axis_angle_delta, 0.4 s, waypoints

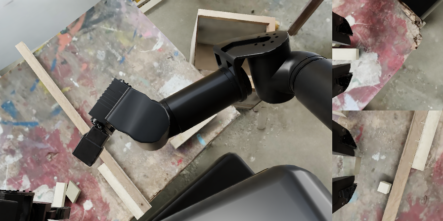R 364 -19 56, 0 0 -100, 96 29 0, 36. L 318 264 48, -1 -1 -100, 71 70 -1, 35. Camera 171 3 877, 19 -16 -97, -64 -77 0

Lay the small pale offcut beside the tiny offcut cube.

right position: 0.1 1.5 0.1; rotation: -0.03 -0.06 1.00 3.8; gripper: 2.5
left gripper: 3.5
